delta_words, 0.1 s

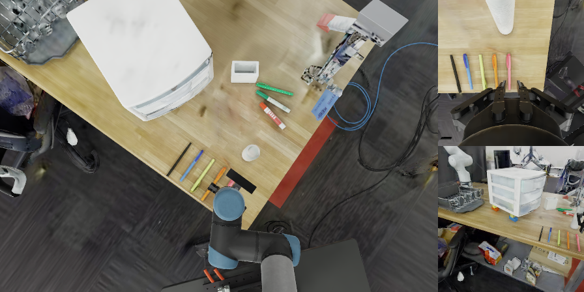R 25 1122 -76, 0 100 -1, 81 0 -59, 27. Camera 1217, 0 100 8, 100 0 0

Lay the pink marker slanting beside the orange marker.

R right 3 up 54 near 8 tipaway 1 open 41
